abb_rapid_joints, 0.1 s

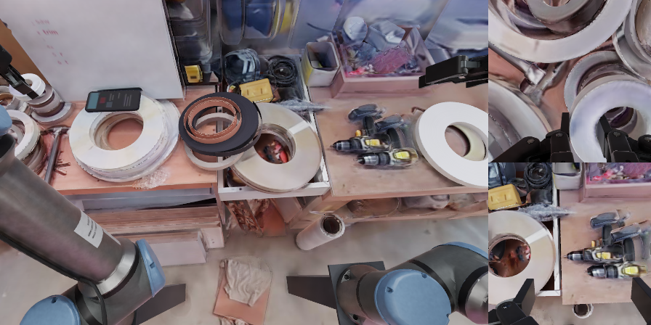R joints -73 -55 -112 -76 82 16, 377 -406 411, 46 0 -89, -2 -100 -1, 87. L joints -56 -117 -83 -70 90 -97, 625 605 140, -1 -1 -100, 76 65 -1, 26. Camera 73 3 762, 41 -6 -91, -7 -100 3
T_ROB_R: MoveAbsJ [-73.2,-54.7,-112.4,-76.2,82.3,15.6], vmax, fine, tool0;
T_ROB_R: g_MoveTo 87.4;
T_ROB_L: MoveAbsJ [-56.2,-117.5,-82.8,-70.1,90.2,-97.1], vmax, fine, tool0;
T_ROB_L: g_MoveTo 26.4;

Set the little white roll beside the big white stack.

T_ROB_L: MoveAbsJ [-56.2,-117.3,-82.7,-70.2,90.1,-97.1], vmax, fine, tool0;
T_ROB_L: g_MoveTo 0.2;
